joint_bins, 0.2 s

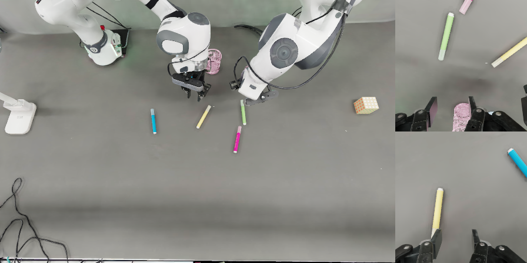R joints 46 23 15 -115 -31 135 107, 336 -16 118, 25 -10 -96, -39 -92 -1, 44. L joints -17 3 -20 -127 -19 117 -46, 335 180 203, -33 -12 -93, 34 -94 0, 46. Camera 799 32 942, -34 -4 -94, 0 100 -4

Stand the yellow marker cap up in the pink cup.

143 150 120 151 124 122 144 131 134 123 133 124 140 134 132 137
